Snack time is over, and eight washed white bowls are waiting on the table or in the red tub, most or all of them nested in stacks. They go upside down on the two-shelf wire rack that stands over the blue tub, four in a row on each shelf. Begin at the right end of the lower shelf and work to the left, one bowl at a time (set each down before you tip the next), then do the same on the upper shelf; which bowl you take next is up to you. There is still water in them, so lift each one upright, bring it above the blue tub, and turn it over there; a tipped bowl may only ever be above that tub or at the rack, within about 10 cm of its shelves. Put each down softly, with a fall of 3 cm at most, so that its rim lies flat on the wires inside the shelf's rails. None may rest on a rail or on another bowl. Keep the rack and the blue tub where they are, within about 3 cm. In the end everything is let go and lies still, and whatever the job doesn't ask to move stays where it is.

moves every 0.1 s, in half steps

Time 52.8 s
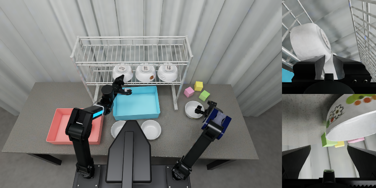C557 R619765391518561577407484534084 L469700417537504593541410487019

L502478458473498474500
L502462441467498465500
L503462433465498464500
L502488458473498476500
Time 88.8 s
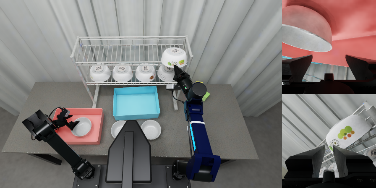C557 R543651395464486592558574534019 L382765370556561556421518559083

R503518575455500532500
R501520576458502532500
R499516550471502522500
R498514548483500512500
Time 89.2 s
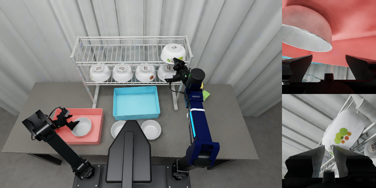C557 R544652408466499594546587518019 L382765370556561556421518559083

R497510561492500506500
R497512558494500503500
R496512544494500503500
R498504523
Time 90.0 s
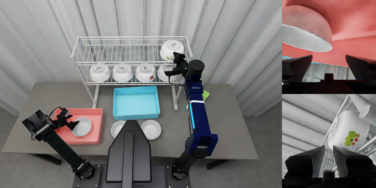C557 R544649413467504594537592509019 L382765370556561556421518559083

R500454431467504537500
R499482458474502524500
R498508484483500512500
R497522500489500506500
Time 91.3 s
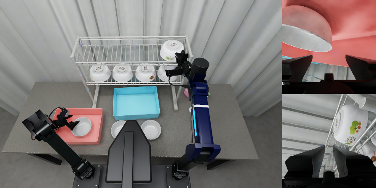C557 R544645406467512594524597496026 L382765370556561556421518559083

R496538493489504514540
R496556490485506521540
R496566487483508526532
R497552489486508523519
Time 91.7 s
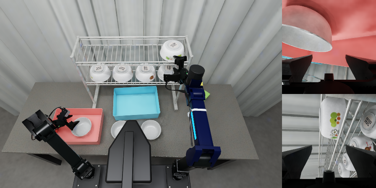C557 R543657404469518593511598484081 L382765370556561556421518559083

R497550489486508523507
R497556486486508526500
R497554489488508524500
R496554490488508524500
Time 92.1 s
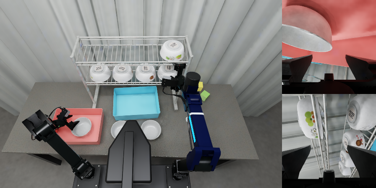C557 R543669401471524593495596474084 L382765370556561556421518559083

R494558486486508526500
R494554486486508523500
R496554487486508523500
R494558486486508526500
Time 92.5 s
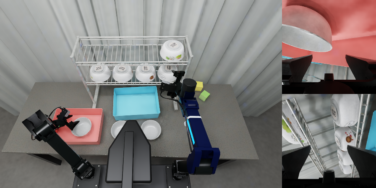C557 R542681398472530591479591464084 L382765370556561556421518559083

R494556486488508524500
R493556485488508524500
R493556485488508524500
R494552486489508523500
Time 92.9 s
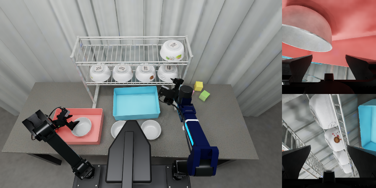C557 R540694394472535589464582456084 L382765370556561556421518559083

R494554486488508524500
R493558485486510526500
R493554485486508523500
R491556483486508523500
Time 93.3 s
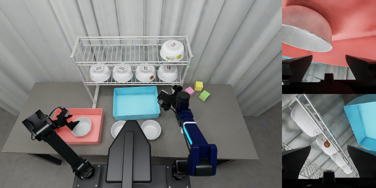C557 R539707390472541587450571451084 L382765370556561556421518559083

R491560483486510526500
R491556483488508524500
R493554482488508524500
R490556482488508524500
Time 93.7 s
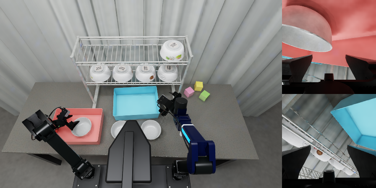C557 R538719386471546584437557448084 L382765370556561556421518559083

R490554482486508523500
R488552480486508523500
R487556479486508526500
R488552480488506524500
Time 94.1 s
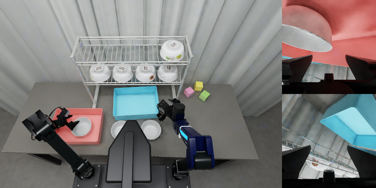C557 R537732381470551580426541446084 L382765370556561556421518559083

R488550480488506524500
R488552478486508526500
R490548479486508523500
R490548479488508524500
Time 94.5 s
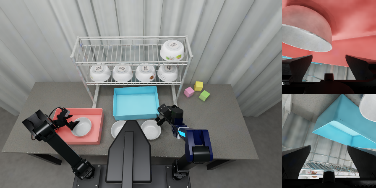C557 R535743376467555576418523448084 L382765370556561556421518559083

R488552475486508526500
R490544476488508521500
R490540479488508521500
R490542479488508521500
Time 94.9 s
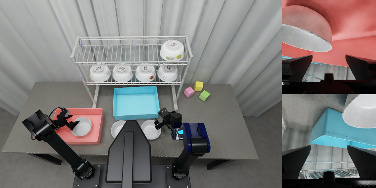C557 R533754371464559572413506452084 L382765370556561556421518559083

R490542476488506521500
R493520487495504514500
R494512492496504513500
R493516490496502513500
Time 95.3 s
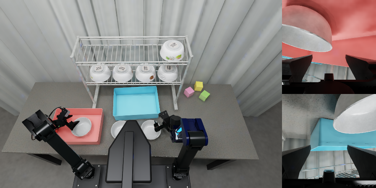C557 R532759368461560570411494456084 L382765370556561556421518559083

R494520486495502511500
R496514490497502509500
R496508493499502507500
R496508493497500506500
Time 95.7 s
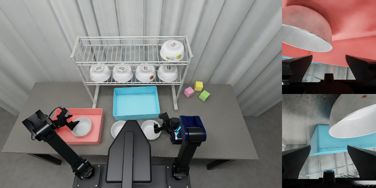C557 R532763366460561568410488458084 L382765370556561556421518559083

R494510492497500506500
R496510490497500506500
R496508493499500507500
R497502497
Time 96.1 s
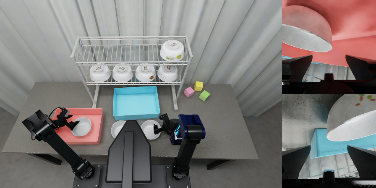C557 R531765364459562567410483460084 L382765370556561556421518559083

hold
R499496499
hold
hold
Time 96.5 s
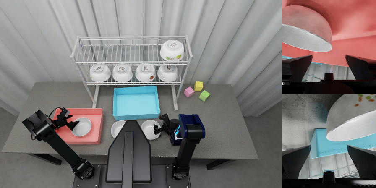C557 R531765364458561567410483460084 L382765370556561556421518559083

hold
hold
hold
hold
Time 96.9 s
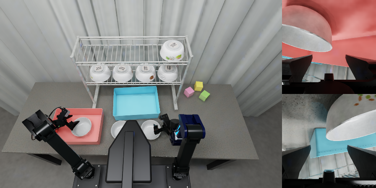C557 R531765364458561567410483459084 L382765370556561556421518559083

R494530500499500499460
R490560502499500499460
R492550506501500499460
R497514511506502500460
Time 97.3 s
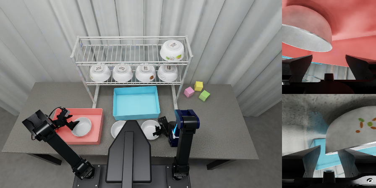C557 R529774363457562566411482459030 L382765370556561556421518559083

R500496511506502500463
R501498504501502499480
R501500501500502500493
R501502501500502500493
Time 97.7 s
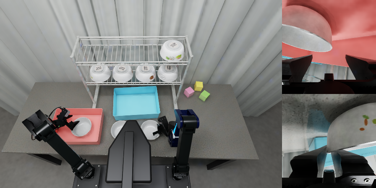C557 R530773364457561567411483459009 L382765370556561556421518559083

R500500503500502500493
hold
hold
R501480501
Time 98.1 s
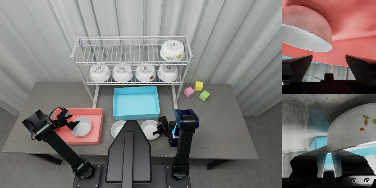C557 R530773364458561567410483459009 L382765370556561556421518559083

R501460501
R490428510
R482412516499502501493
R478416523499506504493
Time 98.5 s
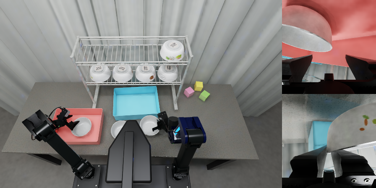C557 R528758368459559569410485460009 L382765370556561556421518559083

R479430524496510504493
R487464513494506503493
R494486506
hold
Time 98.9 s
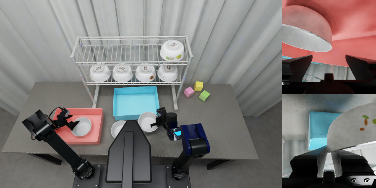C557 R526752370461561569408484463009 L382765370556561556421518559083

R499494504
R497492506
R497492506
R497492506
